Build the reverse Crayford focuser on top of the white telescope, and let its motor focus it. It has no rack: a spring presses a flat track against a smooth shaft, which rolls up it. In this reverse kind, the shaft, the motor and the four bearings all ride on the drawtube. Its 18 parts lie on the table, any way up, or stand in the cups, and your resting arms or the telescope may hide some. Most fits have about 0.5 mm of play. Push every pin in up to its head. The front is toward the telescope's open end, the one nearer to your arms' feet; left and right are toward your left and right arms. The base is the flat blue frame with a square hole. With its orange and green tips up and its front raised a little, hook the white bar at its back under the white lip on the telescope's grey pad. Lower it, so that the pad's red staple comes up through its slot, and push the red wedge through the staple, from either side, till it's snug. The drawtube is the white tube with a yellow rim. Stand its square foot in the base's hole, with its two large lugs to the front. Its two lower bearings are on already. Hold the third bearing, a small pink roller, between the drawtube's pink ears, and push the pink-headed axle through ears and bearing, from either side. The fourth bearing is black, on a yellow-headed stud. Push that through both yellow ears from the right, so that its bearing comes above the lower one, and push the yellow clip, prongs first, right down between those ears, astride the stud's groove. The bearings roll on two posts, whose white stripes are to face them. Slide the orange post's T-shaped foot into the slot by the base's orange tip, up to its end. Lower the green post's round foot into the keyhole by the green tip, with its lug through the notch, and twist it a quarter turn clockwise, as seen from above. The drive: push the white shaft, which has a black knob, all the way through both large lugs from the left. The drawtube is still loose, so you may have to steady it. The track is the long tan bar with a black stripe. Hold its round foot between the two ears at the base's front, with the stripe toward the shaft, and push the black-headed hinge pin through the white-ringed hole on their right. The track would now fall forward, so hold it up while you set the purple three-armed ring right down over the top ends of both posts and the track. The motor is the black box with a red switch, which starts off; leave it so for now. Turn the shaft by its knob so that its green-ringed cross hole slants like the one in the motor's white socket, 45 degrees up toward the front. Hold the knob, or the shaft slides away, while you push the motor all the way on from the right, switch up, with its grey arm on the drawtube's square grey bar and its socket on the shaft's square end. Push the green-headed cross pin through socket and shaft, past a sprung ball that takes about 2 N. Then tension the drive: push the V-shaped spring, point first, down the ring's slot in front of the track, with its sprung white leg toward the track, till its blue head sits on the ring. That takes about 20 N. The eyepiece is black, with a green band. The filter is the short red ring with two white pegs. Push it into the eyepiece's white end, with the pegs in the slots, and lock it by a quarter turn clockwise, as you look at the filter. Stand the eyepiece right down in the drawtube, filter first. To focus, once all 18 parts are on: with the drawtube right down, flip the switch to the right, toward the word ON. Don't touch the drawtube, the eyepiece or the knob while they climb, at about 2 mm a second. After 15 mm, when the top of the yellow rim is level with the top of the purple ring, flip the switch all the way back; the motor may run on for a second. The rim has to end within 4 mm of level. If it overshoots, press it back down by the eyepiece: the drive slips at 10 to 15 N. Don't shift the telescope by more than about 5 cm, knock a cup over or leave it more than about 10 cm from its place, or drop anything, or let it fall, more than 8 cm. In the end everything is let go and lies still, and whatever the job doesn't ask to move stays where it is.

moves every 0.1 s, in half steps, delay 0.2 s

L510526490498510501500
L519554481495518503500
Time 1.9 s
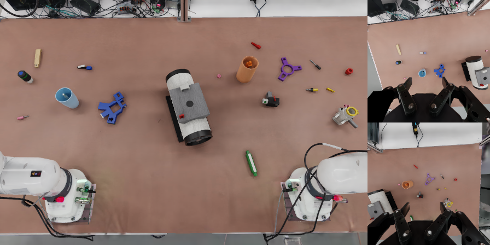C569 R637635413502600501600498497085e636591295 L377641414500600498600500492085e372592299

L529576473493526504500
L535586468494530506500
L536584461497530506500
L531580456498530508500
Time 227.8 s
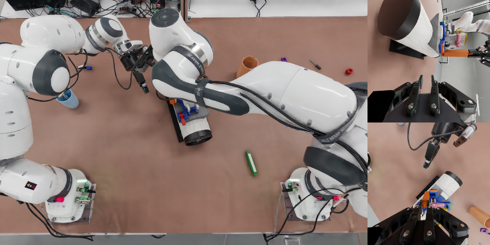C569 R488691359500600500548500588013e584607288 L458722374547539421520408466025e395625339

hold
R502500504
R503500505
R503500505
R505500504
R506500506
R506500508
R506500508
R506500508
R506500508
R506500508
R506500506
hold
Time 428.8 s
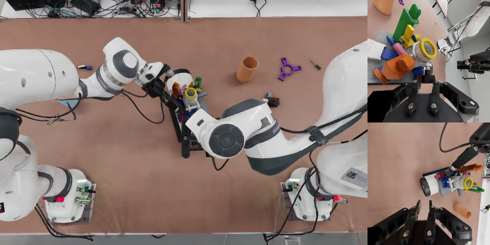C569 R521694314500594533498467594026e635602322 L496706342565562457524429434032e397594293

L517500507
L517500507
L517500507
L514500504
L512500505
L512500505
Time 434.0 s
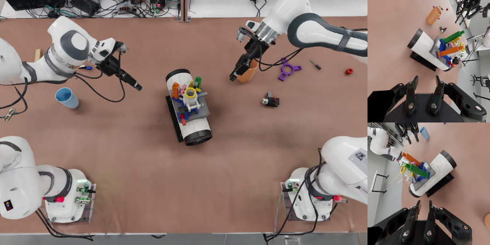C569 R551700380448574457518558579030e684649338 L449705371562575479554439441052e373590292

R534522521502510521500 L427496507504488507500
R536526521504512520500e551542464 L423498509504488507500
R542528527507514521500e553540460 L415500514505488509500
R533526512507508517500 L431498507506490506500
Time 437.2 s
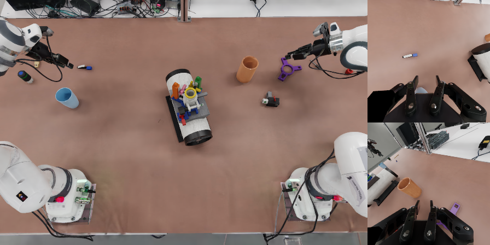C569 R629725426433571524561533572031e712657301 L364718406539591512589466469052e374593304

R538528477510504497500 L429520536503492510500
R541528478509504495500 L429520541506490511500
R550530480511506494500e507492462 L422522544507490512500
R533528478509504495500 L436520537506492511500
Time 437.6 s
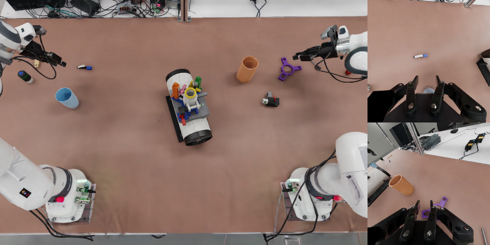C569 R641729428438571532567527569031e714657296 L352721411534593516592471475052e376597311

R539530475507504492500 L432524539506492511495
R543530475506504490500 L428524543507490512500
R552532474508506489500 L416526547508488514500
R536528474507504492500 L430522540505490513500
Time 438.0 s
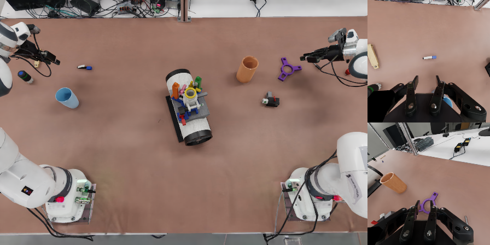C569 R651732429442572538571523566031e715657292 L343723415530594518594474479049e377600317

R540530474506504490500 L429522541505490513500
R542532473506504490500 L424524545505490513500
R552534474506506490500 L416526550508488514500
R536530474504502491500 L429520541507490512500
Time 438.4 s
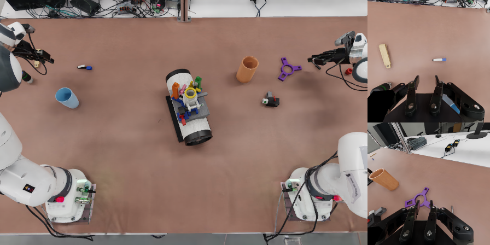C569 R664735429449573545577516562031e715656288 L332727420524595522597479485047e377605324

R540530474504504491500 L426522540505490513500
R544532476504504491500 L423524543506488515500
R555534475505506488500 L416524550509486516500
R537530476504502491500e499488485 L430520542508490514500
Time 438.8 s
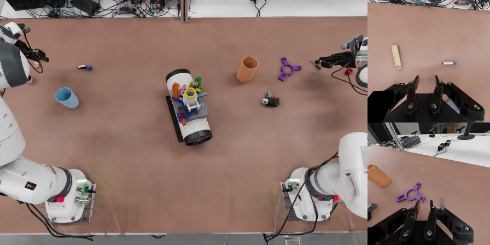C569 R674738428454574550581511558031e715655285 L323731424519595524598483490047e376609330

R539532475503504489500 L427522541506488515500
R541532476503504489500 L424524545506488515500
R549534476502506487500 L417524549507486517500e480546538
R537532476502502490500 L430520542506486515500e481538533
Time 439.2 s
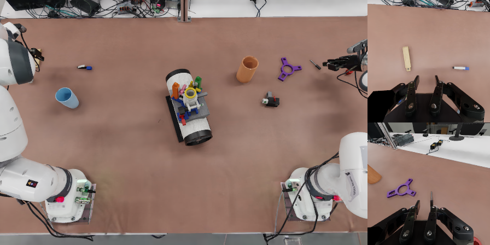C569 R687741427463575555585504552031e715654283 L312736430512595527599488497047e374616337

R511526478 L436518541507486512500
R485520481 L446512538506486511500
R469516485 L451508535506486511500
R465516485500494500500 L456504533506488511500
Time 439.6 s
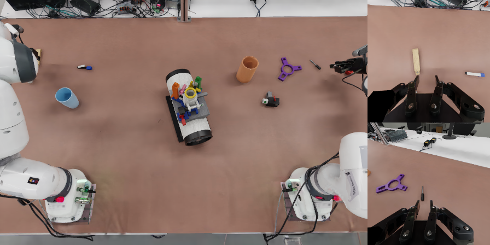C569 R696743426468576557587500549031e715652282 L303740434507596529600493501047e372621341

R465516485500494500500 L461502530506488511500
R464516483498494501500 L467498527506490511500
R465514485499494503500 L469496523505490509500
R472508490 L471494522505492509500
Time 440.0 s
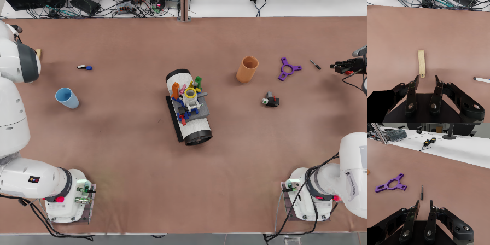C569 R695744426468576557587499550031e715652282 L298744437502595530600496506047e370625344

R483504493 L471494522505492509500
R494500497 L471494522505492509500
L476492519506492506500
L482488517506494506500
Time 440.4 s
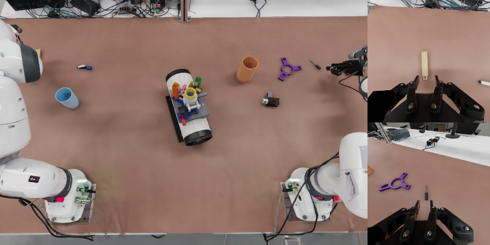C569 R692745424467576556586500551031e715652281 L296745438500595530600497507047e370627345

L485486515506494506500
L486484512504494507500
L489484513503496505500
L488484511503496505500
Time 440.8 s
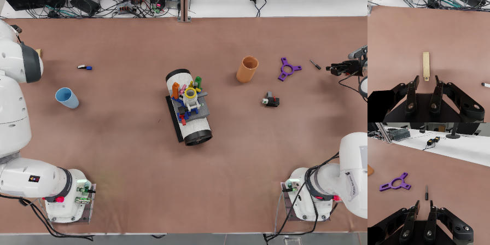C569 R692745424467576556586500552031e715652281 L295746439499595531600498509047e369629346

L491486509503496505500
L493490504
L497494499
L501496497
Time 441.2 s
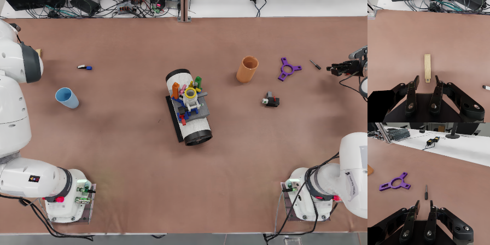C569 R692745424467576556586500551031e715652281 L293744440497594533599500510047e369629346

L503498496
L503498496
L502498495
L500500496
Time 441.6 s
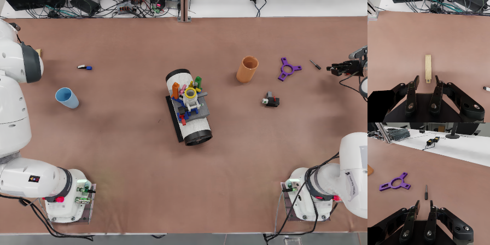C569 R692745424467576556586500551031e715652281 L293744441496594533599500511047e370629346

L499502494
L501502493
L501504493
L502502495
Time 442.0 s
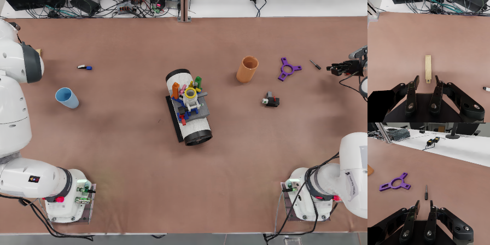C569 R692745424467576556586500551031e715652281 L293743441496594533599500511047e370629346

hold
hold
hold
hold
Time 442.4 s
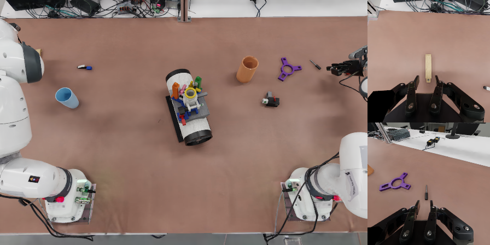C569 R692745424467576556586500551031e715653282 L293744440496595532599501511047e370629346

R490520515 L499524507
R484534525 L500544513500502500500
R478546535 L501558518
R480548543 L498560526
R490540544 L493548529
R498534542 L489538531504504498500
R503530539 L489530531505504497500
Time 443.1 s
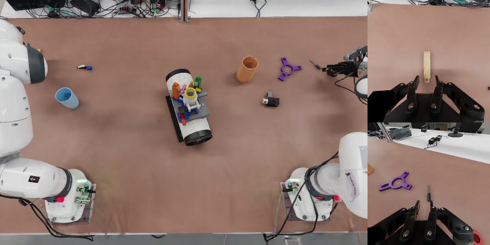C569 R688749425465576555585501553031e715655284 L294750440496595530599501511047e371632348

R505526536 L489526531505504497500
R505526534501506497500 L491524530505504497500
R504524532 L493524529505504497500
R503524530 L495524528505502497500
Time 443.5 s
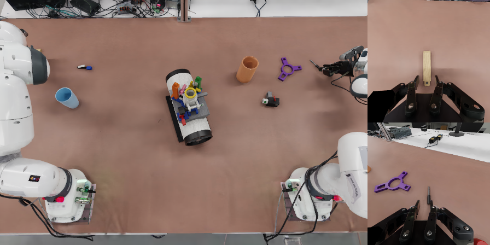C569 R686752428464575555585501553031e715657288 L294755441496595530599501511047e370636349

R503524530 L495524528505502497500
R504520529 L494520526506502499500
R507516526 L493514524506502499500
R508512523 L493508522506502499500
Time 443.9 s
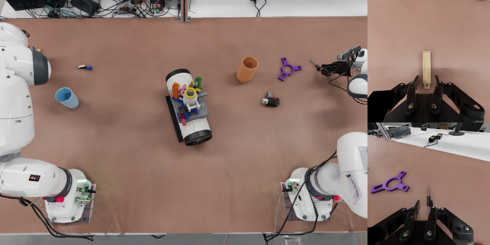C569 R686755430465576555585501553031e715658291 L294758442496595530599501510047e369638350

R509510520 L493506520505502497500
R509510520 L494504519507502496500
R508510519 L494504519505502497500
R505510518 L493504517505504497500
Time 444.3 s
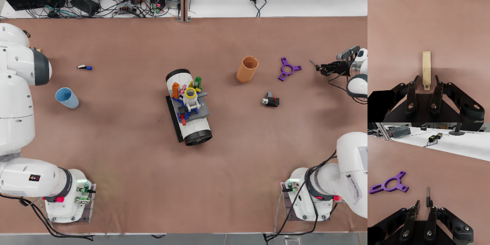C569 R686755431465576556585501553031e715658292 L294758443496595530599501511047e368639351

R502508512 L495504512
R502504508 L498504508
L501502502
R504498498
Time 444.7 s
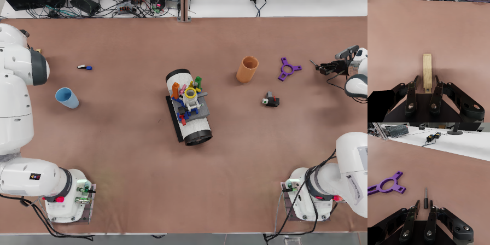C569 R686757433467576556586500551031e715659294 L293759445497595532600500510047e367640351

R503498496 L504498498
R500498496 L504498498
R500498496 L504498498
R500498496 L504498498
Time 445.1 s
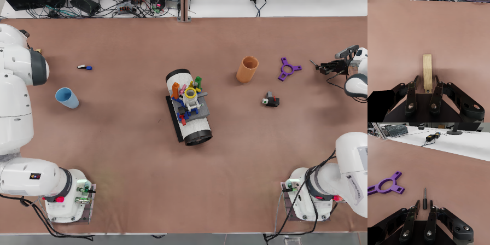C569 R687757434467576556586500551031e715659294 L293759445497594533600500509047e366640351

R500498496 L504498498
R500498496 L504498498
R500498496 L504498498
R500498496
R497498495
R495498496 L500498496
R494498497 L498498496
R494498497 L498498496
R496498497 L498498496
L498498496
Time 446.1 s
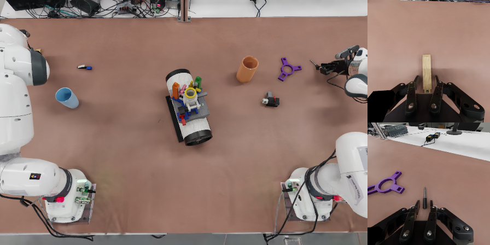C569 R687757433467576556586500551031e715659294 L293759445497594533600500509047e366640351

L500498496
L500498496
L501500497
L503500496
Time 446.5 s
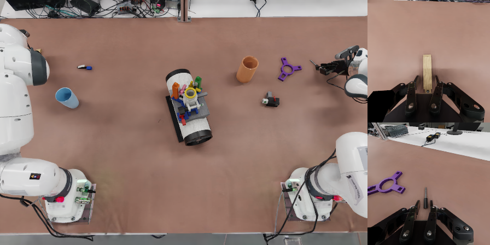C569 R686757433467576556586500551031e715659294 L293759445497594533600500509047e366640351

L503500496
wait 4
R500500500500500500470
R500500500500500500470
R500500500500500500470
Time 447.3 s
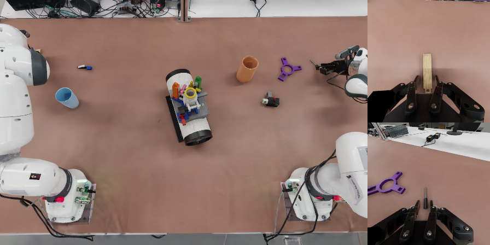C569 R686756433467576556586500551030e715659294 L293759445497595532600500509047e366640351

R500500500500500500485
R500500500500500500489
R500500500500500500489
R500500500500500500489
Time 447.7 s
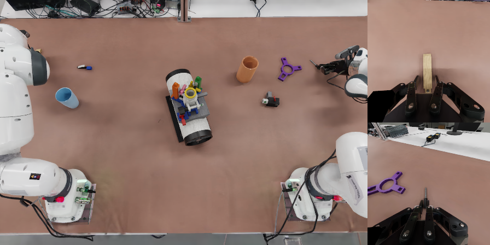C569 R686756433467576556586500551011e715659294 L293759445497595532600500509047e366640351

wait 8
R500500500500500500514 L501500502500500500460
R500500500500500500511 L501500502500500500460
R500500500500500500511 L501500502500500500460
L500500500500500500468
L500500500500500500476
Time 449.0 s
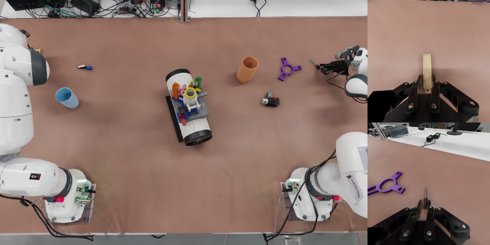C569 R686756433467576556586500551023e715659294 L293759445497595533600500509024e367640351

L500500500500500500476
L500500500500500500476
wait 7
R500502500
hold
R500504500
R500506500
R500508500
R500508500
R500508500
R500506500
R498506501500500500479
R498506501500500500479
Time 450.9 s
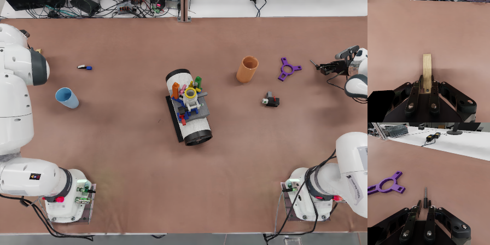C569 R687757433467576556586500551022e715659294 L293759445497595533600500509024e367640351

R499504503500500500479
R499502503500500500489
R499502503500500500489
R499502503500500500489
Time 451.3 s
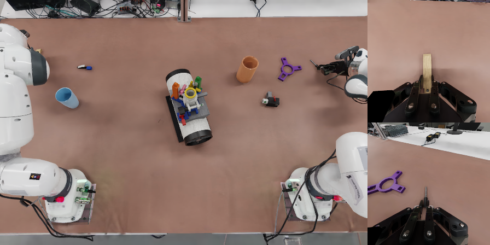C569 R686757433467576556586500551011e715659294 L293759445497595533600500509024e367640351

R499502503
R499502503
R499502503
R499502503
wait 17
R499470498 L499466498499502503490
R496438497 L500432496498504505490
R485394490 L510390488496514518490
R475356479 L519358481493522529490
R453342455497496499490 L540346469490528537490
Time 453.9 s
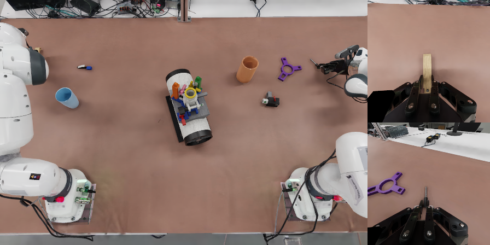C569 R686755434467575557586500551011e715658293 L293754445496594533600501508024e368637350

R433344429495494498490 L554348462489530540490
R441394427491494496490e474384443 L545398462492522527490e565422443
R425414415491490496490e472392440 L552408456492522527490e563424435
R413420410493484495490 L552406449491522530490
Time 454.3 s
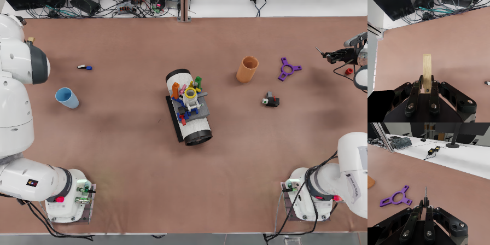C569 R680731434464572559585499553011e714650287 L299730444484593532598520492024e379624342

R393414406495476496490 L566390444492524536490
R380410399498470496490 L585378443492526536490
R413440415497478495490 L572410457497518524490
R448470433497486495490 L544444472499510514490
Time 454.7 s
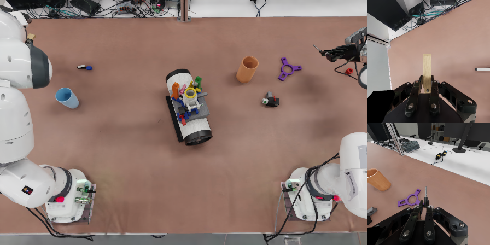C569 R667718427459572556580498561011e712643281 L307717437472591530591535478024e388614332

R477492453495492496490 L510472485501502506490
R490502464495496496490 L485480497501500506490
R494498472495496496490 L480476506501498506490
R493498474495498496490 L485472510503500505490
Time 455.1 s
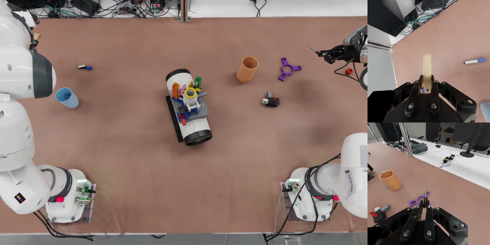C569 R661715422456572554577498564011e712641276 L315713433471591530589537474024e395609324

R496498475497498495490 L490474512
R499498480496500493490 L498480513
R502498487497500495490 L504488512
R503498496 L506494508
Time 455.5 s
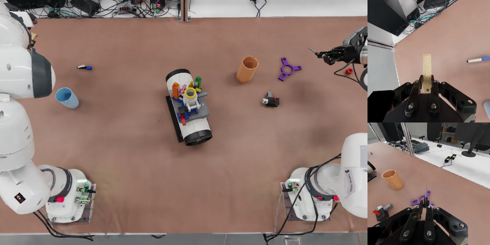C569 R660715419456572553576498565011e711640275 L312711432469590531588540474024e394608324

L505498504
R501498506 L504502500
R499498507 L502502499
R498498508 L501504497
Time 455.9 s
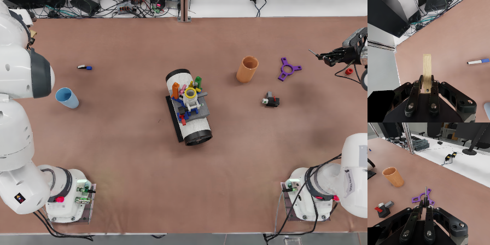C569 R660715417458575552575497566011e710636274 L312709434469589532588540474024e394608324

R498498508 L501504497
R498498508 L501504497
R497498506 L501504497
R498498505
R498500505
R473488492504492503490 L520484487498504508490
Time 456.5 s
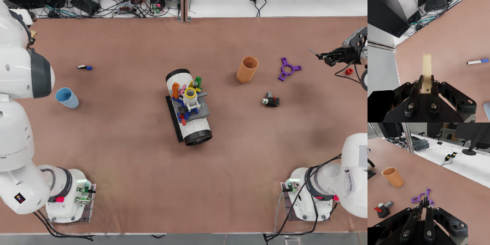C569 R660715418458575552576497565011e710636274 L313709434469590532588540474024e394608324

R449474477504484503490 L541464478496510514490
R427462465505478502490 L560448468496514518490
R435466462504480503490 L554458469499512514490
R434466454505478502490 L558462464499512514490
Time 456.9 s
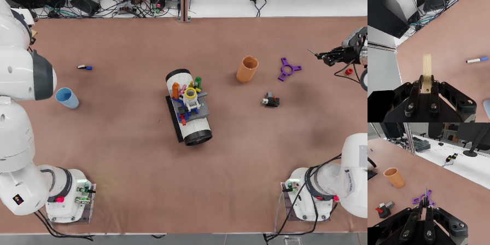C569 R656712417456574551573496569011e710636273 L316705432465588531585544470024e398607320

R433468447505476502490 L558462460497512515490
R425466440505472502490 L560454456498514517490
R439470449505476502490 L548460467499512514490e541490437
R437470450505476502490 L550460466500512516490
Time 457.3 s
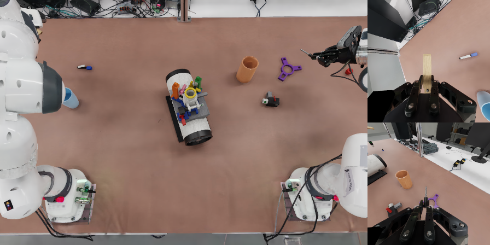C569 R645708412451573548565494576011e710637272 L326699427461586532579549464024e406605311

R433470447505474502490 L552458465499512519490
R424470443505472502490 L559452462498514522490
R438474452505476502490 L545456469500510521490
R437474450507476501490 L547452468501510522490
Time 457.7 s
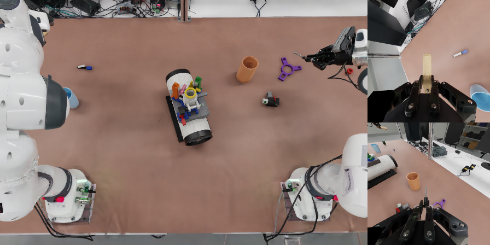C569 R637705407446572544557493582011e711639270 L335695423460585533575552458024e411603302

R435476446507474501490 L547448468501510527490
R425474440507470501490 L554442462500512530490
R440478451504476500490 L543446470503508526490
R438478452505476502490 L547444468503508526490
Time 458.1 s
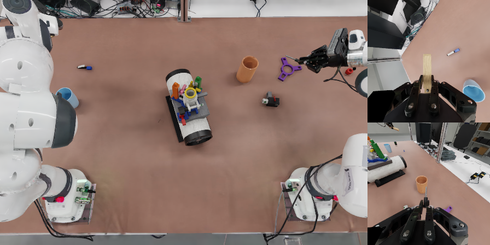C569 R626702402441571539547490588011e711641269 L344691418457583535569555452024e417604293

R432480450505474502490 L547442466503510526490
R422480447507470501490 L557440463501512527490
R433482456504476500490 L545446469503510523490
R429482456504474500490 L550446466504510525490
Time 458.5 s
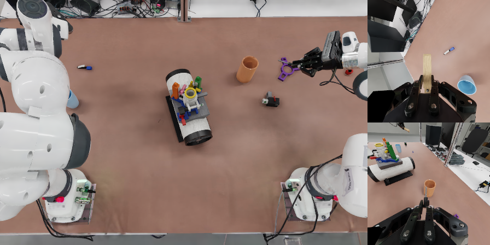C569 R616700395437570534536488593011e712643269 L354687413453580536561559448024e424608283

R426482456504474500490 L552446465504510525490
R419484450507470501490 L561442461503512526490
R434486458505476502490 L549448469503510523490
R432488457505474502490 L553446467505510522490
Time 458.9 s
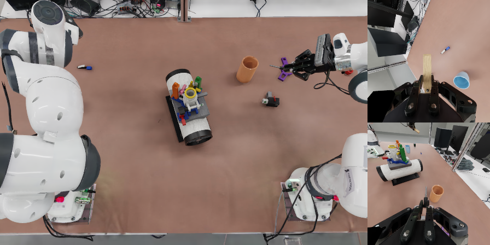C569 R606698389434570527525486596011e713644272 L364683408449577538553563443024e430612272

R428488455504474500490 L556448465505510522490
R419488450506472499490 L565446461504512525490
R434488458504476500490 L552452470505510522490
R433490459506476499490 L555450468507510521490
